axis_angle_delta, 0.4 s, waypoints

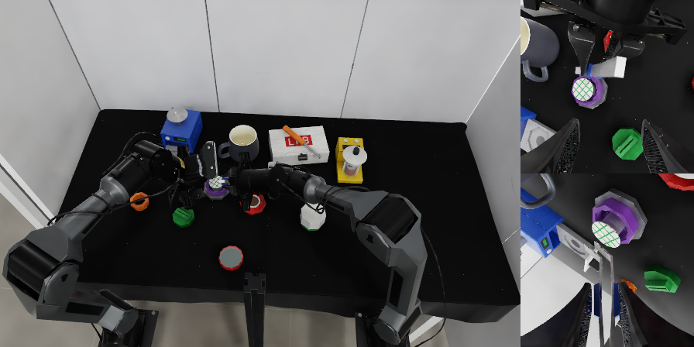R 332 78 114, 41 64 -64, -83 -4 -56, 20. L 279 135 181, 35 -29 -89, -94 -19 -30, 51. Camera -243 -19 961, 58 1 -81, 2 -100 0

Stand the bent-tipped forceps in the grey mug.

right position: 0.7 -1.0 -1.4; rotation: -0.69 0.69 0.22 6.3
left position: 0.3 -2.6 2.4; rotation: -0.04 -0.93 -0.37 6.1; gripper: 4.9
